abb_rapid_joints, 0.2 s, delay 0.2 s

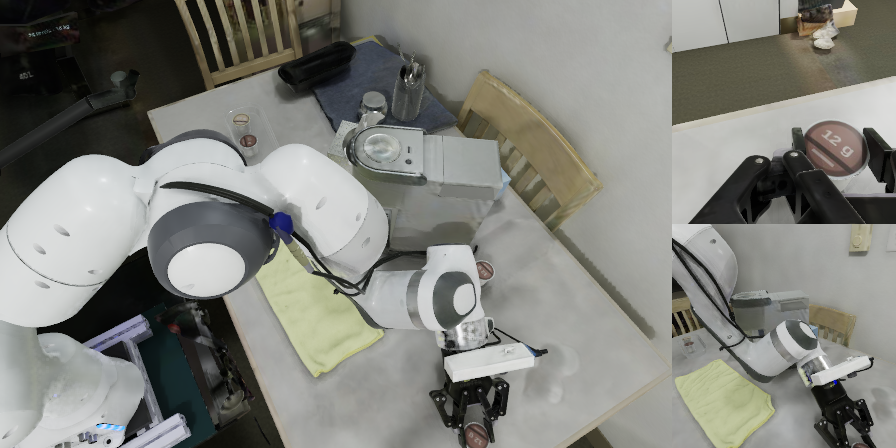R joints -2 54 -22 -94 -53 126 -47, 538 -407 46, -30 -80 -52, -94 35 0, 47. Camera 291 -336 888, 27 44 -86, 86 -51 0
MoveAbsJ [-2.1,53.5,-22.4,-93.7,-52.7,126.2,-47.0], vmax, fine, tool0;
g_MoveTo 47.2;

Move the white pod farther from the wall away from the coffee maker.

MoveAbsJ [-2.4,53.5,-22.2,-93.7,-52.5,126.3,-47.1], vmax, fine, tool0;
g_MoveTo 7.1;
